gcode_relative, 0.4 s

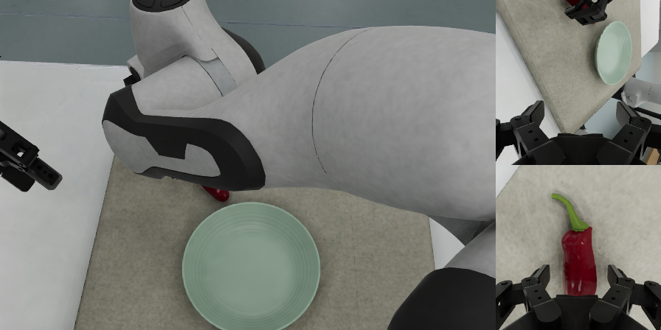R 507 157 71, -2 -1 -100, 72 -70 -1, 72. L 374 322 206, -23 -63 -74, -25 -70 67, 85. Camera 108 34 757, 50 5 -87, 9 -100 0

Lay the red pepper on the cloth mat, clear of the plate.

T1 G91 G1 X0.3 Y0.5 Z0.3
T2 G91 G1 X0.2 Y-0.3 Z0.4 A0.0 B-0.1 C-0.1 S84.9
